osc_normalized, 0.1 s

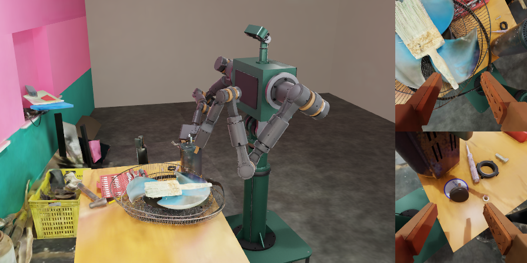R 305 -214 67, 44 56 -70, 79 -62 0, 43. L 409 217 269, 21 -40 -89, -59 -78 21, 36. Camera 942 1678 911, -32 -88 -34, -94 34 0

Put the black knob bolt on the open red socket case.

[-0.001, -0.003, -0.018, -0.004, 0.000, -0.001, -0.21, 0.000, 0.000, 0.000, 0.000, 0.000, 0.000, 0.01]
